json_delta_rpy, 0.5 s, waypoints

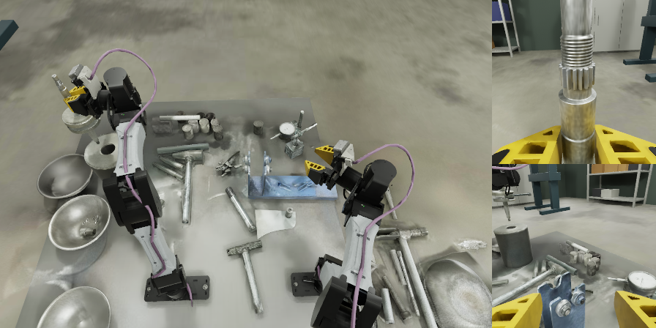R 272 -187 328, 66 75 0, 75 -66 0, 50. L 433 495 426, 6 100 4, 100 -6 0, 20. Camera -178 14 958, 57 -1 -82, -3 -100 -1

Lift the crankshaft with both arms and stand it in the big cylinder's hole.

{"right": {"position": {"x": -0.1, "y": 0.0, "z": -2.6}, "rotation": {"roll": 0.2, "pitch": 0.4, "yaw": 0.0}}, "left": {"position": {"x": -5.4, "y": -10.1, "z": -19.7}, "rotation": {"roll": -2.4, "pitch": 0.3, "yaw": 0.0}, "grip": 0.00}}
